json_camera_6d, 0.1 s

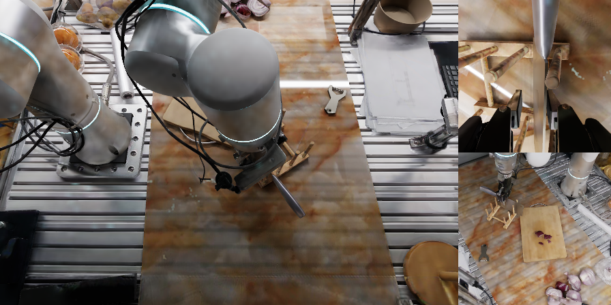R 84 12 693, 19 25 95, -82 57 1, 28. Camera 723, -1 -36 -93
{"arm": {"position": [0.084, 0.012, 0.693], "rotation": [0.538, 0.784, -0.310, -0.822, 0.570, 0.013], "gripper": 0.028}}

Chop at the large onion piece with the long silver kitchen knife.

{"arm": {"position": [0.083, 0.014, 0.693], "rotation": [0.538, 0.785, -0.307, -0.822, 0.569, 0.012], "gripper": 0.028}}
